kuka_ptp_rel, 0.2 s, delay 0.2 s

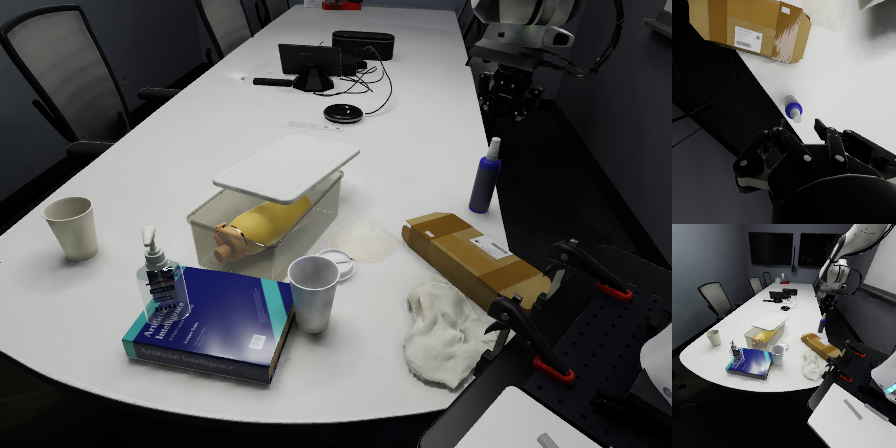R joints -14 35 -26 -107 21 139 37, 499 -397 233, 1 0 -100, 100 0 1, 56. Camera 79 543 610, 57 -59 -57, -70 -72 5

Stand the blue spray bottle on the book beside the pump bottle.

PTP_REL {A1 -0.52, A2 1.41, A3 0.70, A4 0.34, A5 0.65, A6 1.10, A7 -0.37}
GRIP(56.2)
